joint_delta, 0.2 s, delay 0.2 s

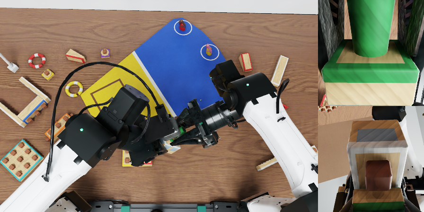R joints 22 87 74 -81 -70 100, 176 -11 268, -35 87 -35, -93 -29 21, 31. L joints -40 68 67 -61 28 22, 160 16 238, 2 -63 -77, -93 -29 22, 31. Camera 15 40 893, 36 -3 -93, 0 -100 3

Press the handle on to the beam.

R476507520468481459469 L515480458488483513469
